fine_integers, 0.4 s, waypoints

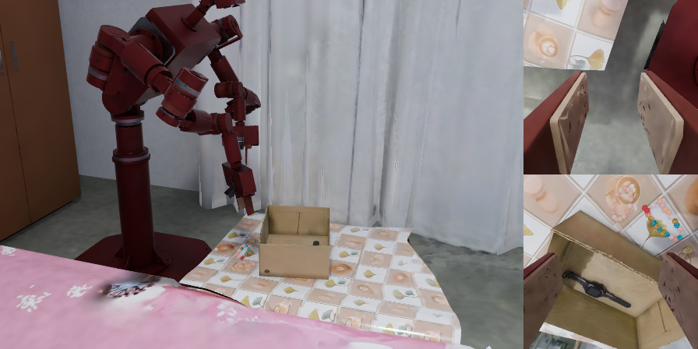R 367 -251 209, 19 6 -98, -71 70 -9, 57. L 192 151 211, 12 -23 -97, -94 -33 -4, 27. Camera 959 -1740 905, -32 88 -34, 94 34 0
36721,-25072,20857,-11458,27099,-224,5664,19250,15073,21122,24430,-17498,3538,2686

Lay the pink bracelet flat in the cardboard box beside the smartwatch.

37216,-24560,5606,-8066,29192,531,5646,19245,15072,21119,24429,-17500,3537,2602
